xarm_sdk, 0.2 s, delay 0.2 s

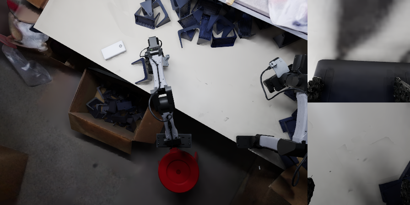R 328 -251 964, 27 5 -96, 53 -84 11, 93. L 448 372 786, -3 32 -95, -98 -19 -4, 77. Camera 137 215 1939, 8 11 -99, 0 -99 -11
right.set_servo_cartesian([327.9, -250.5, 963.8, 173.6, -14.8, 33.8])
right.set_gripper_position(843)
left.set_servo_cartesian([447.8, 372.3, 785.8, -177.8, 18.9, -78.4])
left.set_gripper_position(695)

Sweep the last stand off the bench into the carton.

right.set_gripper_position(850)
left.set_servo_cartesian([423.8, 451.7, 785.4, -180.4, 20.0, -66.7])
left.set_gripper_position(702)
